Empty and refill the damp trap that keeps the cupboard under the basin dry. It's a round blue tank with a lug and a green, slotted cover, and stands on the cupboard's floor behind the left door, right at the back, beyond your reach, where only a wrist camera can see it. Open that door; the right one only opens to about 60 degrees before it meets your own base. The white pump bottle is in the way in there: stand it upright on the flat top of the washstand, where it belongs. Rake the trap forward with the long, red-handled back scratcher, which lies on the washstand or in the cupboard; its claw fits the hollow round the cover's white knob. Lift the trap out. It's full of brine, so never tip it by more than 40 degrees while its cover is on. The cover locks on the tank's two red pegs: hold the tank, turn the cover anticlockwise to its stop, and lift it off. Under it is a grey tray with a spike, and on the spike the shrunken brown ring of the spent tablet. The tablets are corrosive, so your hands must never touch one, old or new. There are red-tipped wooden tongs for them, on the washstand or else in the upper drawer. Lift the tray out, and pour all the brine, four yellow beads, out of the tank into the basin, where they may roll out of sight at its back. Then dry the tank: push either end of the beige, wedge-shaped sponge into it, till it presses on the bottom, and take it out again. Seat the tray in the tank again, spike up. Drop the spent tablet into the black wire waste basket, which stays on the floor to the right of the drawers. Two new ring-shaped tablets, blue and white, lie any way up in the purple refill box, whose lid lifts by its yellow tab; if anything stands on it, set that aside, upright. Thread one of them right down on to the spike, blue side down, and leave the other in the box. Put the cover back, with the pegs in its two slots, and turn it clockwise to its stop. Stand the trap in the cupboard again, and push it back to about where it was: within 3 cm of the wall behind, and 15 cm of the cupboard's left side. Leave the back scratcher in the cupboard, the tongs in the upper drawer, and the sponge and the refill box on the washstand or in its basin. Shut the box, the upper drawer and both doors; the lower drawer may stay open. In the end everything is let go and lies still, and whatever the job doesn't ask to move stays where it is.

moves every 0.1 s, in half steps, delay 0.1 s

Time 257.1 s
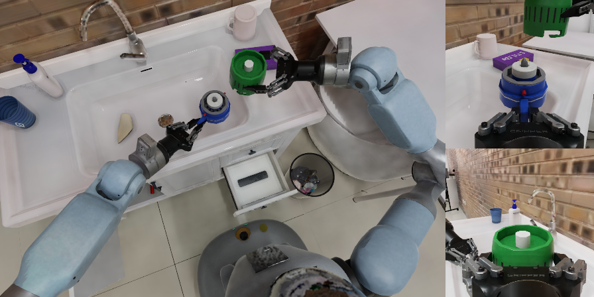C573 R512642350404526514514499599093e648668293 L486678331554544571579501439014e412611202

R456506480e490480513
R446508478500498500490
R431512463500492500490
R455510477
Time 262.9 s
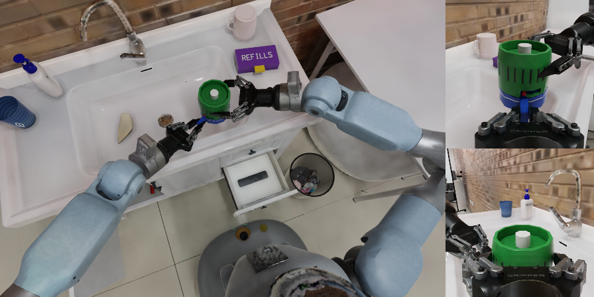C573 R492662341403524510511502599093e646654297 L486678331554544571579501439014e412611202

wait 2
R500502500498510499490
R501502503498520499490
R501500498501522498490
R501500498501522498490
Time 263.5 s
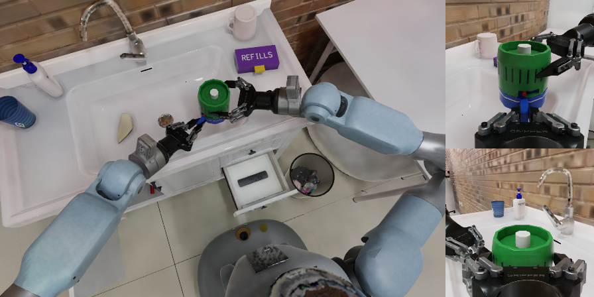C573 R492663342405525519520503598093e647654296 L485678331554544572579501439014e412611202

R501500498500524500490
R503500499500524500490
R503500497501522498490
R502500496501522498490
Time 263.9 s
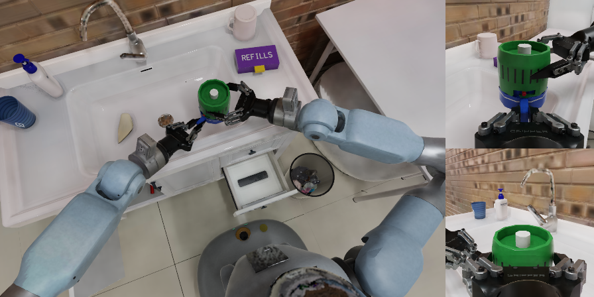C573 R492662343410525535537502593093e647654296 L485678331554544572579501439014e412611202

R501500498500524500490
R501500498498524499490
R503500499498522499490
R501500498501522498490e474516522
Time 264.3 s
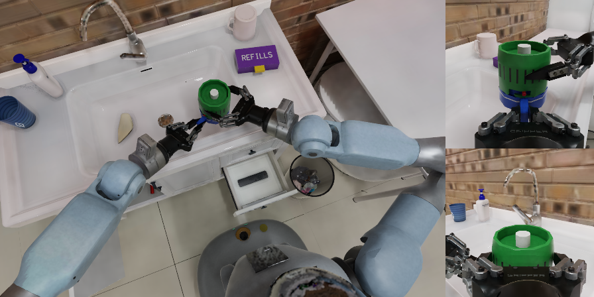C573 R492663343418526550553503585093e644654298 L486678331554544571579501439014e412611202

R501500498501522498490e467518528
R501502498498522499490
R501502498497512501490
hold
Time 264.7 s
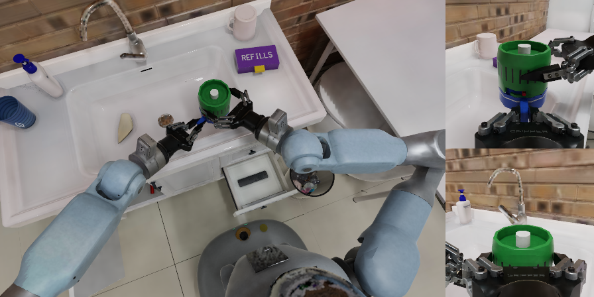C573 R492662343427526563565502576093e638656303 L486678331554544571579501439014e412611202

R500500500
hold
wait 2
R500500500500500500514
R500500500500500500511
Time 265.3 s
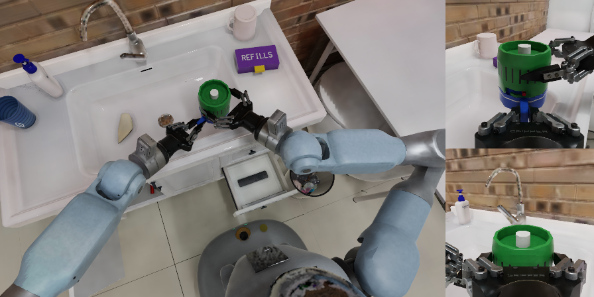C573 R492663343427526563566502575093e637657304 L486678331554544571579501439014e412611202

R500500500500500500510
R500492500 L496510498
R500492500 L496510498
R500492500 L496508498
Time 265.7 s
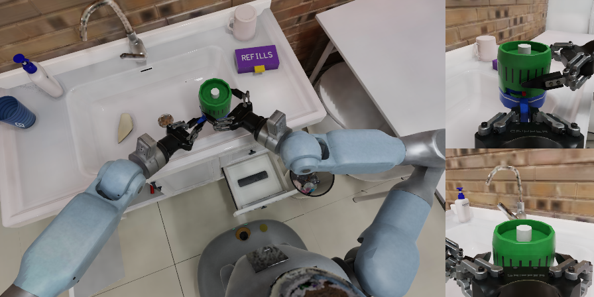C573 R492664343427527563566502575103e637657304 L486677331555543572579502439014e412611202

R500492500 L498506499
R500454500
R500418500
R520398504502492501500
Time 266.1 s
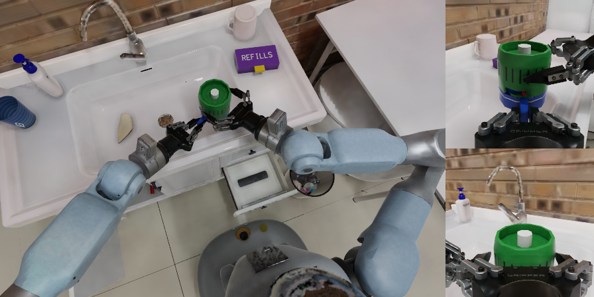C573 R492660342427528562565502576103e638655303 L486677331554544572579501439014e412611202

R540410503502484496500
R563418510502480496500
R567424506500474496500
R575426511499476493500
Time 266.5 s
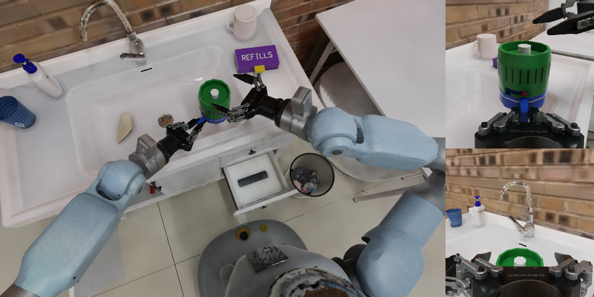C573 R500644341419531550553500585103e647649296 L486678331554544572579501439014e412611202

R573424511500476494500
R547448513501488498500
R523480518
hold
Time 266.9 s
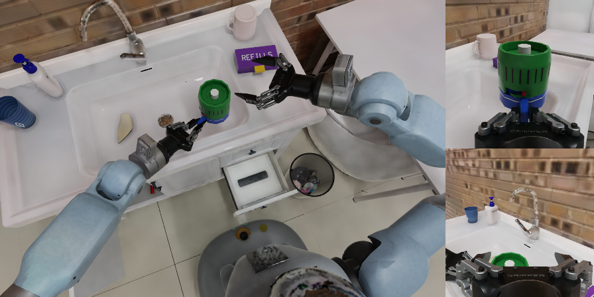C573 R511633342415534539541499591103e655644286 L486678331554544572579501439014e412612202

hold
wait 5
L490486477503506499490
L479472450503512497490
L474460442504512495490
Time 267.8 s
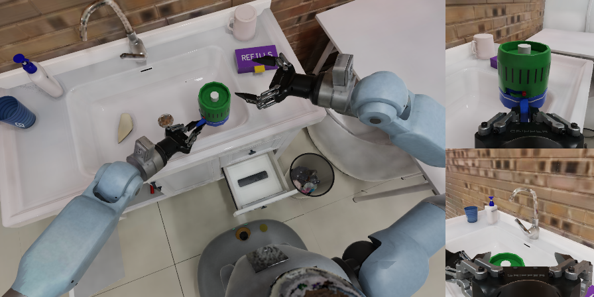C573 R511633342415534539541499591103e655644286 L485677328557543570577502436014e411613199

L482470465503508497490
L485472463503508497490
L480470449503512497490
L474460442504512495490
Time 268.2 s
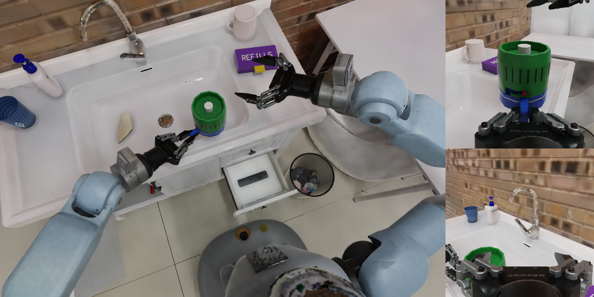C573 R511633342415534539541499591103e655644286 L481671318563541566572501430014e409618187

L480472464503508497490
L478478463503504497490
L477484445503506499490
L477478434503508497490
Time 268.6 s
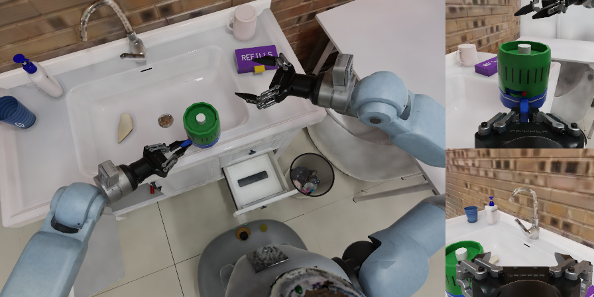C573 R511633342415534539541499591103e655644286 L476667308568539562567501426014e407627176

L488482456503506497490e494572457
L487492458e496600457
L486502440503502497490
L487498432504502495490
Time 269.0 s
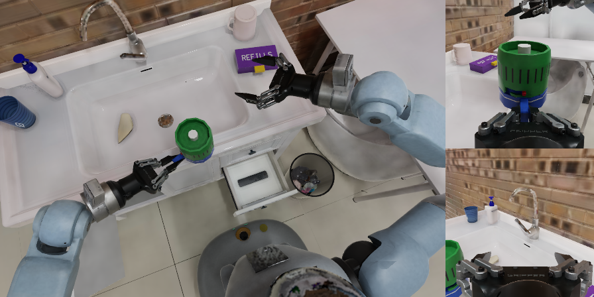C573 R511633342415534539541499591103e655644286 L472667297570539560565502424014e407646166

L496492457504502495490
L495496459506500496490
L487514443
L488518435502496496490e553586450
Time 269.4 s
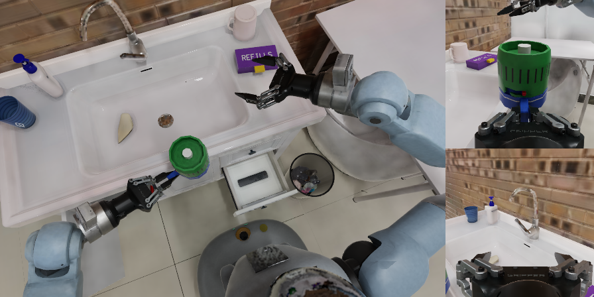C573 R511633342415534539541499591103e655644286 L469669286570537561565502424014e411675159

L491508458e534526453
L492518456
L489522442500498500490
L486524434501496498490
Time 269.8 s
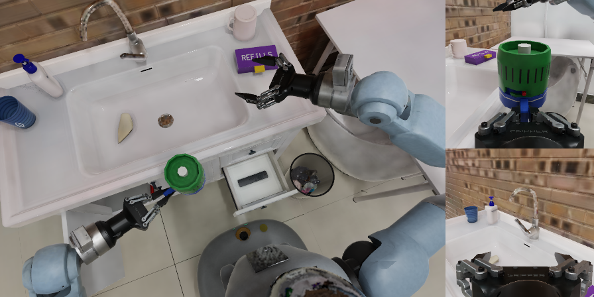C573 R511633342415534539541499591103e655644286 L467673276569537562566502425014e420686151

L492514456e542502446
L488520461501494498490e545486438
L483534448498492499490
L480538438499492497490
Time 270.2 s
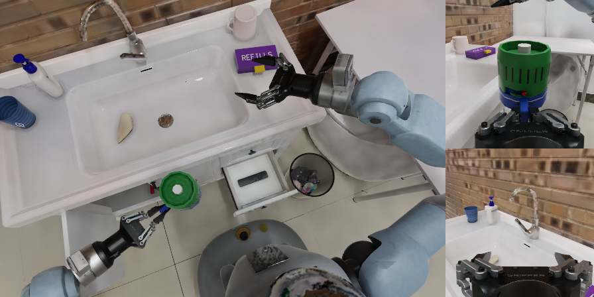C573 R511633342415534539541499591103e655644286 L464678265567536565569502427014e431690140

L490522461e546488452
L483530472500492500490e545472447
L477548467498488499490
L470556462499484497490
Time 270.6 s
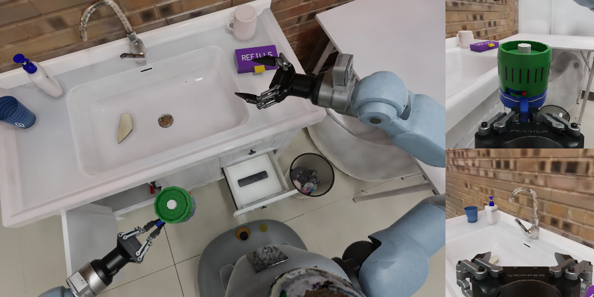C573 R511633342415534539541499591103e655644286 L460685257563536569573502431014e442690130

L482534475499490497490e545472458
L482536486498488499490e536460461
L472556489498482499490
L469564487499480497490
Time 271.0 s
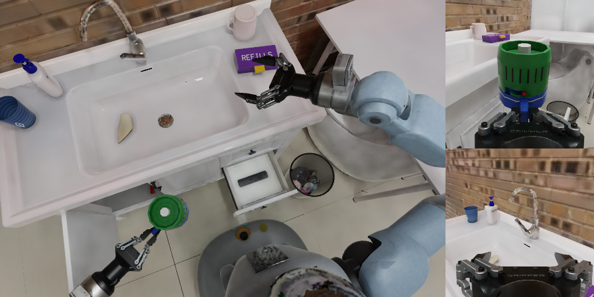C573 R511633342415534539541499591103e655644286 L455694253556536575579503439014e454688122

L482540491499488497490
L479540494499486497490e528484483
L472554495500482500490e535484482
L467568491497480497490
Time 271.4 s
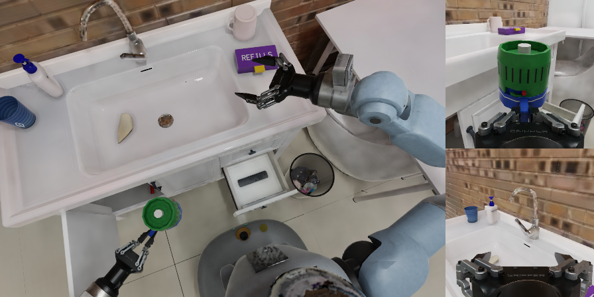C573 R511633342415534539541499591103e655644286 L449704251547536581586503449014e462687118

L480542496499486497490
L480542496499486497490
L474554496501482498490
L468566493499480497490
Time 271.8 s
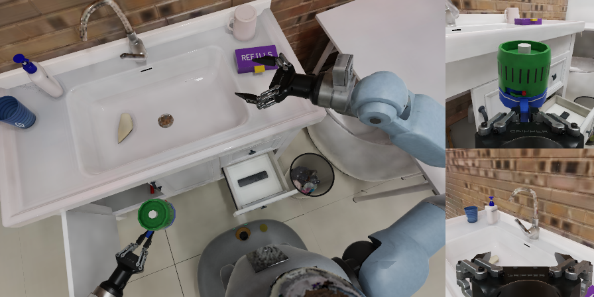C573 R511633342415534539541499591103e655644286 L444715250537537585591502460014e469687116

L480542496499486497490
L479538498501486498490
L473552498502482501490
L467564495501480498490
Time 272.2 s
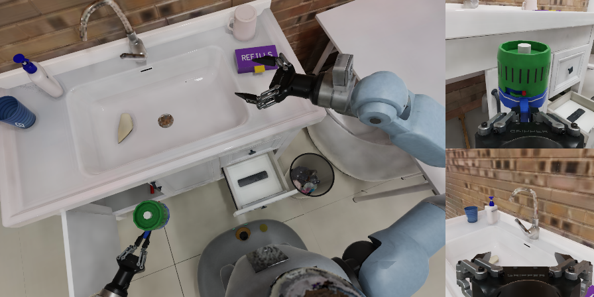C573 R511633342415534539541499591103e655644286 L438725249526537589596502471014e476690116

L480540496499486497490
L479540498501486498490
L473552498501482498490
L467564495499480497490
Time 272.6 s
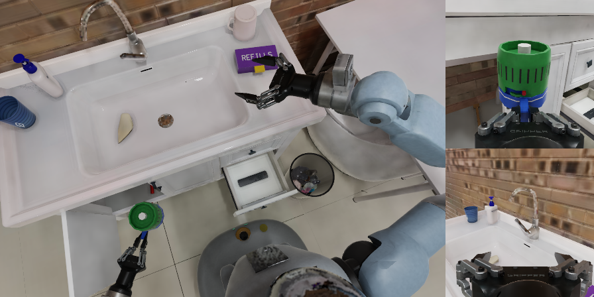C573 R511633342415534539541499591103e655644286 L432736248515538591598502483014e481693117

L479540498501488498490
L481540499503486499490e525524512
L473554498500482500490e531530515
L467564495501478498490
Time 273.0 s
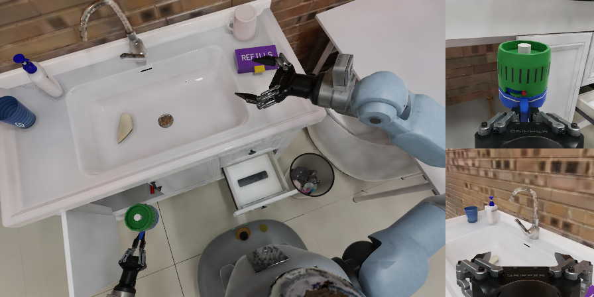C573 R511633342415534539541499591103e655644286 L427746247504538592600502495014e486697119

L478538500503486499490
L480542501501486498490
L471552501500484500490e504516510
L468564498501480498490e504518512
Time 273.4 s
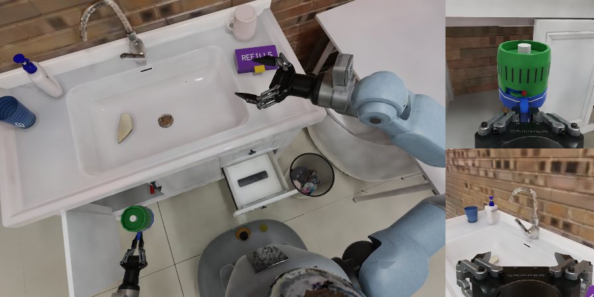C573 R511633342415534539541499591103e655644286 L421757246493538592600502507014e490702121

L481542499500488500490
L483542506500490500490
L471550514500486500490
L468564515501482498490e489530521
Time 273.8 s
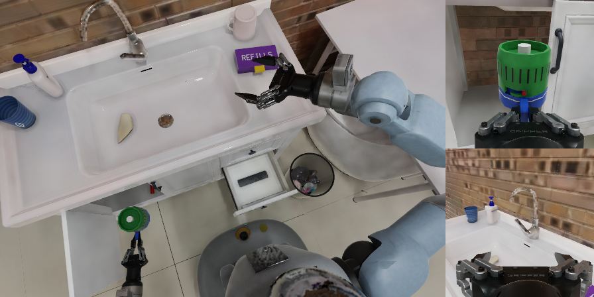C573 R511633342415534539541499591103e655644286 L416767246483539591598503517014e490705124

L480540511501490498490e483512510
L484540517501494498490
L475546529502490501490
L470558535502490501490
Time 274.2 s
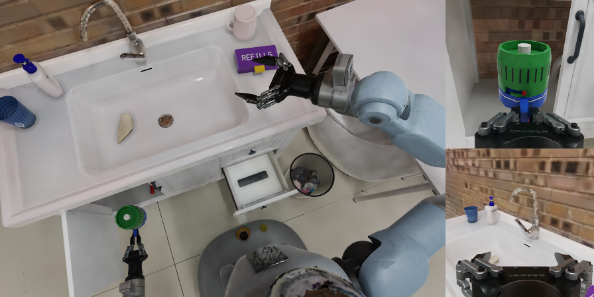C573 R511633342415534539541499591103e655644286 L411777249475539589597502526014e488710128

L481536525501494498490e475520520
L480534528501494498490e468518519
L478542538
L476552548500496500490
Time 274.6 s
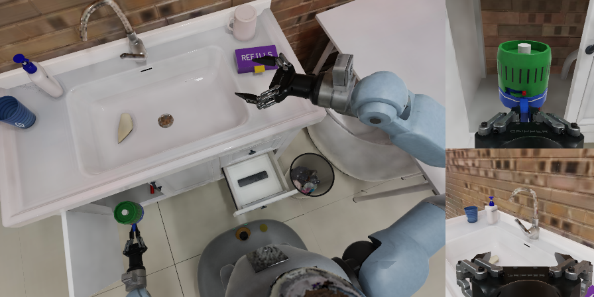C573 R511633342415534539541499591103e655644286 L406786254471539587595502531014e484716133

L480532533
L484532534503496499490
L477542540500496500490
L473548550500494500490
